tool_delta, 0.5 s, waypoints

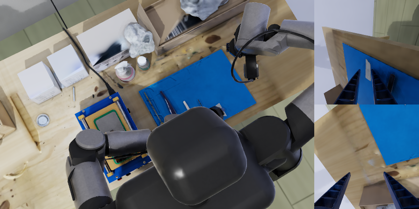R 294 1233 394, 18 98 10, -98 19 -8, 70. L 221 1360 206, 63 69 36, -58 72 -37, 22. Camera 1381, 0 99 17, 100 0 0

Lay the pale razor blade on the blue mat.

R500500500500500500501 L467479431500500500541
